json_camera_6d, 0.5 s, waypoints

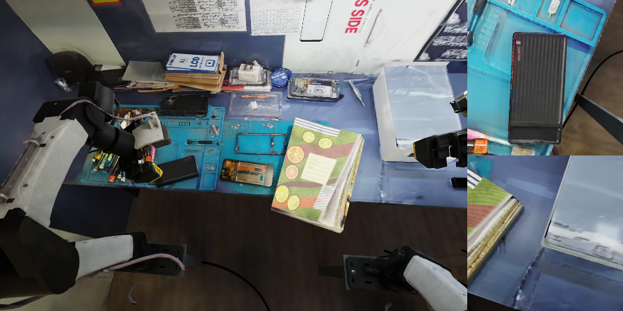R 428 -30 529, -5 -16 99, 97 -23 1, 93. L -203 2 668, 47 29 83, 30 83 -46, 88. Camera 739, -9 -39 -91
{"right": {"position": [0.428, -0.030, 0.529], "rotation": [-0.229, -0.958, -0.170, 0.972, -0.235, 0.012], "gripper": 0.093}, "left": {"position": [-0.203, 0.002, 0.668], "rotation": [0.828, -0.470, -0.307, 0.304, 0.835, -0.459], "gripper": 0.088}}

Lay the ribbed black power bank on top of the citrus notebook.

{"right": {"position": [0.428, -0.029, 0.529], "rotation": [-0.231, -0.958, -0.171, 0.972, -0.236, 0.012], "gripper": 0.094}, "left": {"position": [-0.178, 0.036, 0.770], "rotation": [0.870, -0.390, -0.303, 0.247, 0.874, -0.419], "gripper": 0.089}}
